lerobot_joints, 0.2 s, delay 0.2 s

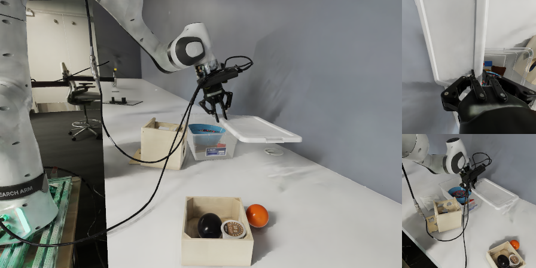R joints 7 7 0 -119 -15 143 -59, 641 55 157, 30 -10 -95, -93 20 -32, 29. Camera 225 -662 366, 40 86 -32, 91 -41 3
{"j1.pos": 6.7, "j2.pos": 6.8, "j3.pos": 0.3, "j4.pos": -119.2, "j5.pos": -14.7, "j6.pos": 143.4, "j7.pos": -59.1, "grip.pos": 33}

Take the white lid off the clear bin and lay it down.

{"j1.pos": 2.3, "j2.pos": 6.5, "j3.pos": -1.1, "j4.pos": -118.3, "j5.pos": -7.9, "j6.pos": 145.9, "j7.pos": -72.9, "grip.pos": 0}
